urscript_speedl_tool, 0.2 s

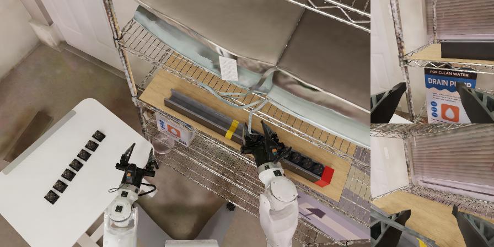R 258 870 396, -15 15 98, 99 7 14, 61. L -151 1004 357, 21 16 96, 98 2 -22, 71. Camera 1206, 1 90 43, 100 -2 0

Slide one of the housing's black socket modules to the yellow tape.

speedl(in_tool([0.000, 0.002, -0.003, -0.05, -0.19, 0.03]), a=5) # right
rq_move(84) # right
speedl(in_tool([0.055, 0.072, 0.086, -0.14, -0.19, 0.03]), a=5) # left
rq_move(70) # left
